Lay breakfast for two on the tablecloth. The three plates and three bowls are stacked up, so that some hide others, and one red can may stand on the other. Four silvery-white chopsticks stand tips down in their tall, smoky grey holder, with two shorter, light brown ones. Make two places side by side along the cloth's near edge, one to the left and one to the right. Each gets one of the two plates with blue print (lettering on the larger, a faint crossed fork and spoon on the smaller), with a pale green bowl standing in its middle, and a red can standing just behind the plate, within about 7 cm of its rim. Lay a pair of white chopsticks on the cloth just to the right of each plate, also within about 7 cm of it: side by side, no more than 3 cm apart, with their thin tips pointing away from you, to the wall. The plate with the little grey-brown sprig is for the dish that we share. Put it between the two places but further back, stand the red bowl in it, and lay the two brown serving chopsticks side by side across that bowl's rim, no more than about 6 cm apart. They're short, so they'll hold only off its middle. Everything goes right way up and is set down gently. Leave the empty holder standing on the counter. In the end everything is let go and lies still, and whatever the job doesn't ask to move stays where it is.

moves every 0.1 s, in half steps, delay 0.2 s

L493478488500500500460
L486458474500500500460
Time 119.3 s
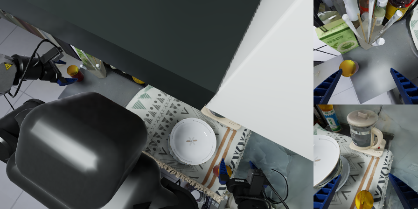C573 R578692251507560580599502490102e519646158 L400697351545583533561499421102e351654267

L482450471500500500460e478444468
L480454472500500500460e477434465
L485476481499500503465
L494494494501498502480
L500500500500500500494
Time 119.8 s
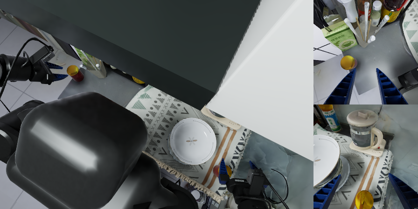C573 R578692251507560580599502490102e519646158 L397687345545583533561499421029e348647263

hold
hold
hold
hold
Le500500500
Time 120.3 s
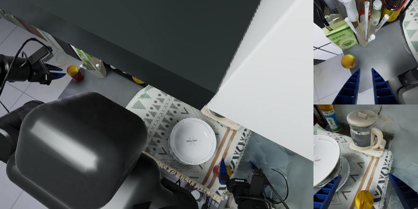C573 R578692251507560580599502490102e519646158 L397687345545583533561499421023e348647262

L502502499501502497500e502504499
L505504497501504493500e505510497
L508508498500506487500e509518495
L510508497502510483500e511524494
L512510498503510480500e514528492
L514510497505510475500e516530491
L517510498507512471500e519534492
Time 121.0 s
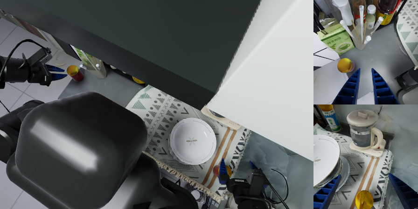C573 R578692251507560580599502490102e519646158 L399689345558575530553493416023e351651261

L518508499511510469500e522538490
L520508503512510468500e525540491
L521506505516508466500e527540495
L521506505519506464500e530542493
L518506508521504464500e533542494
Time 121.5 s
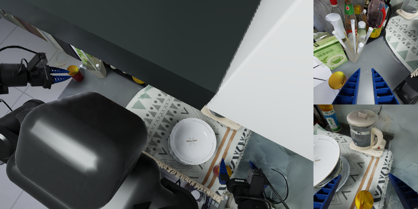C573 R578692251507560580599502490102e519646158 L404690345577555531543490410023e356659259

L517504511523500463500e534542495
L516504512526496463500e536540494
L513508511528494467500e538540495
L511510512527490470500e538538498
L509510513525488471500e538536500
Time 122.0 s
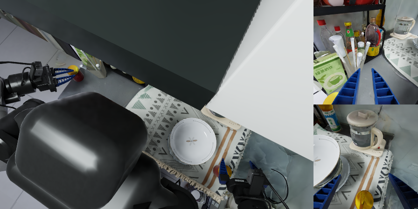C573 R578692251507560580599502490102e519646158 L407691347590521539540499408023e364669258

L507512512524486473500e538532500
L507514512523484476500e537530501
L506518511520482478500e534526500
L506518511516482483500e532524501
L505518509513484486500e530520502
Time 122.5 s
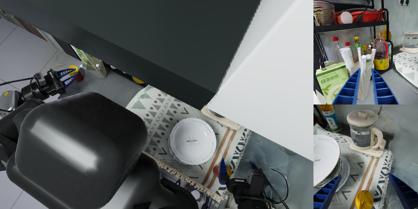C573 R578692251507560580599502490102e519646158 L409694350585491552553509415023e373677258

L504516507512486489500e526518502
L503516505509488491500e522514502
L502510504505490493500e514510501
L503506501504494495500e509506500
L503504501e505502502
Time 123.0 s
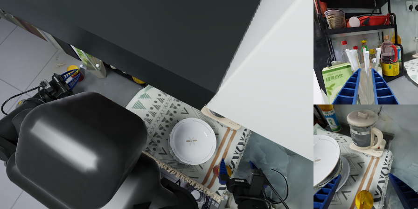C573 R578692251507560580599502490102e519646158 L409697352577478560563512423023e379681258

hold
hold
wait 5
L508498507
L518496513499500498500
L525494516
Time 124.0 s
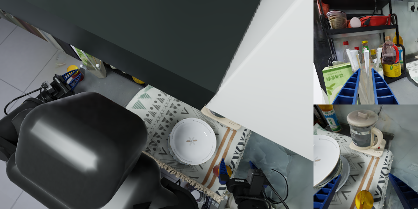C573 R578692251507560580599502490102e519646158 L410698352576477561564512424023e379681258

L525494516498502496500e481490503
L525494516e477488503
L525498512
L519496510
L515494510
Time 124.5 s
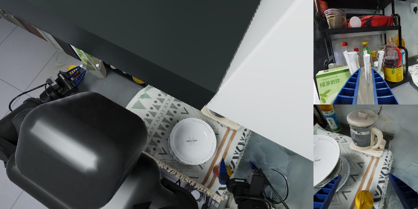C573 R578692251507560580599502490102e519646158 L416697357576476561564509424023e378681259

L507496505500500500477
L503498501500500500477e488492499
L502500499500500500489e488492499
hold
hold
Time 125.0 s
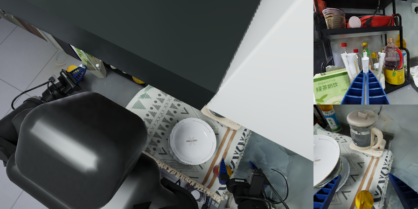C573 R578692251507560580599502490102e519646158 L418696358576476561564509424003e377680259

hold
L500484500
L500470500
L500440500
L500418500
L501398497
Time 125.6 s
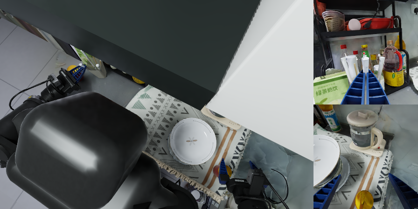C573 R578692251507560580599502490102e519646158 L418690358576476561564509424003e374678257

L500390496498500501498e456452469
L502386495e452448474
L504390495
L503392496
L503392496
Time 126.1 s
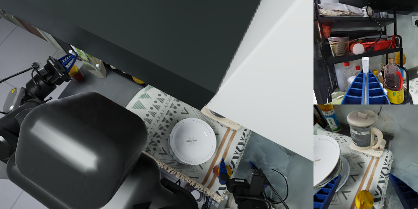C573 R578692251507560580599502490102e519646158 L418663358575477561564508424003e366668250

L503416496
L503438496
L500470500
L502490499
hold
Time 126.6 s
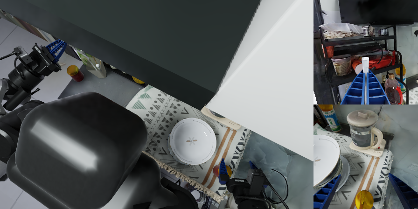C573 R578692251507560580599502490102e519646158 L418644357576477561564509424003e360660249

hold
L511500499500504500498e498502505
L542502489503514501498e497510520
L584504475504528503498e499522539
L623504458507540505498e501530556
L648504438512550509498e503536573
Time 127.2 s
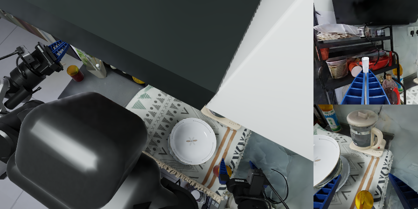C573 R578692251507560580599502490102e519646158 L427645355581478554557510418003e360662254

L659508416514558513498e507538589
L660510397518562517498e513534600
L653518383524562523498e518530609
L636528374530562527498e523522615
L614540375533558532498e529512616
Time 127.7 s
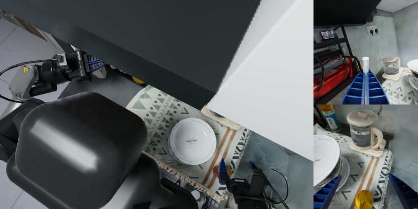C573 R578692251507560580599502490102e519646158 L469650330600491499502530405003e363670278

L589552386537552535498e531502613
L564558404541544534498e533492607
L544562426541536534498e533484598
L531558447540528533498e531478588
L520550469538522527498e528476573
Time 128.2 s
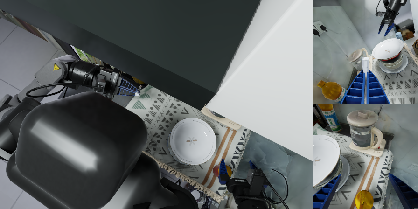C573 R578692251507560580599502490102e519646158 L486664308591525466458550424003e369670300

L511540483532516521498e524478557
L505530493524510514498e516482539
L503518496514506509498e510488522
L501508497506502503498e504494512
hold
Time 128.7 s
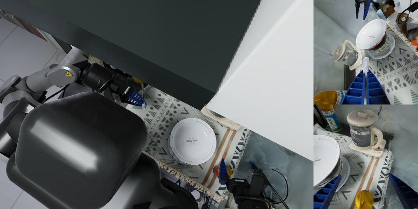C573 R578692251507560580599502490102e519646158 L489674304580549465441557443003e374666314

hold
hold
hold
L503508501501502502498e503502501
L509530500507504501498e511512499
L521562498516510500498e520524491
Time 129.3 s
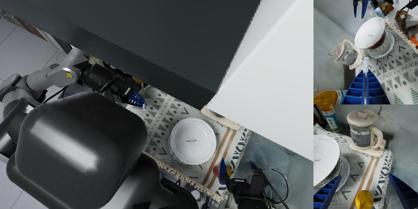C573 R578692251507560580599502490102e519646158 L489674303580550465440557444003e375666314

L529592487522516502498e531536486
L532614471528522505498e541542483
L531630452532530505498e545546478
L529636432537538505498e549546473
L523634417540544506498e551544472
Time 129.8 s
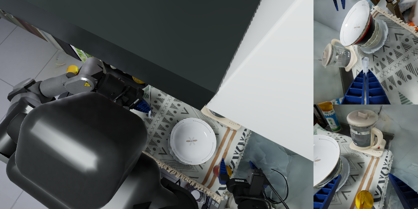C573 R578692251507560580599502490102e519646158 L496703298571561466430567476003e384675310

L518624406540548503498e551538472
L511608407538548502498e547532473
L504586416532544501498e540526476
L503562435525534500498e531518481
L500536459515520499498e518510488
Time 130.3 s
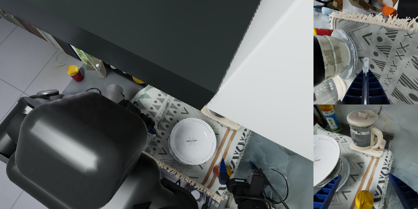C573 R578692251507560580599502490102e519646158 L499729279557574464429566525003e393682305

L502512483506508499498e509504495
L503504496
hold
hold
hold
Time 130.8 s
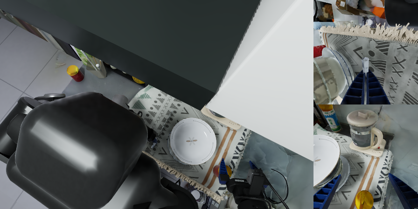C573 R578692251507560580599502490102e519646158 L500733274554576465432564535003e396684303

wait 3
L500512500
L500524500500502500498
L499522498
L499514498
L501510497
L499508498498500501514
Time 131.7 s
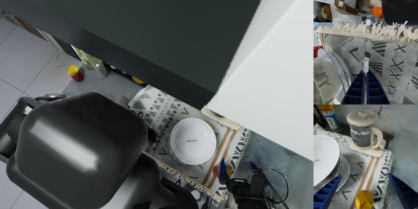C573 R578692251507560580599502490102e519646158 L500737274554577464432564536003e396684303

L499502498498500501510
L500500500500500500506
hold
hold
hold
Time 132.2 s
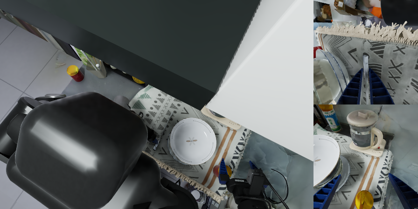C573 R578692251507560580599502490102e519646158 L500738274553577464432564536012e396684303

L491480505
L483464511
L493446529
L505434538
L516438539502500499511
L517452532502500499511
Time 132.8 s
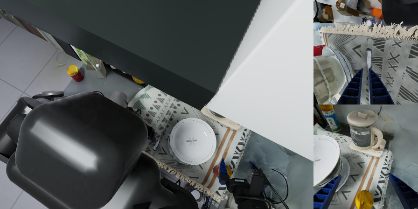C573 R578692251507560580599502490102e519646158 L498728278553577463432564535012e396682306

L510476518502500499507
L503490505
hold
hold
hold
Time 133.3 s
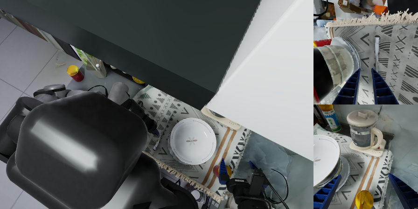C573 R578692251507560580599502490102e519646158 L500722282553577464432564536022e398681310

hold
L498500501496498500500e496500497
L494500506489492501500e491502491
L490502515481484506500e482506483
L484498520470476507500e475508475
L480494527461468508500e465508464
L471492534454462507500e458508457
L463490545447456506500e452506449
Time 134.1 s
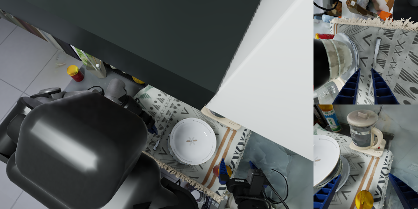C573 R578692251507560580599502490102e519646158 L497721285556570457426566511022e393682305

L453486557444450505500e446502443
L443482572443446504500e443498437
L430478581441444500500e442492434
L416474593444440496500e440484430
L399470603446436493500e439478426
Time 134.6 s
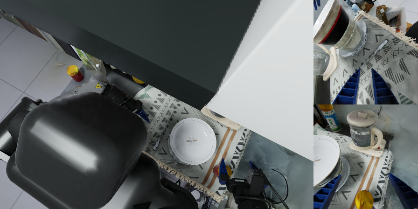C573 R578692251507560580599502490102e519646158 L485715299575549454433553448022e380681291

L383468607452434492500e443472424
L366464606459436491500e446466425
L356458600466438487500e451462431
L351454594473440487500e457458432
L349450582481446490500e462456439
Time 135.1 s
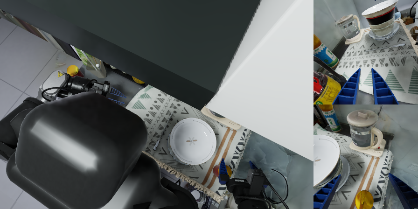C573 R578692251507560580599502490102e519646158 L456705325596526487480527406022e367675274

L356448566488452491500e469458446
L372448553491458491500e475460454
L392454540493466492500e480466463
L418464526497476495500e487474475
L450480513499486498500e493484483
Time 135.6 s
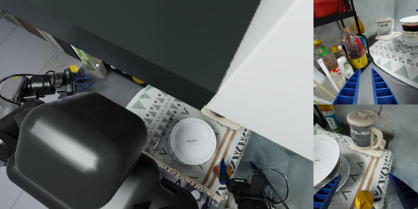C573 R578692251507560580599502490102e519646158 L423691341596517523520515403022e360666262

L481492506e496494493
L495498503
L496498502
hold
hold
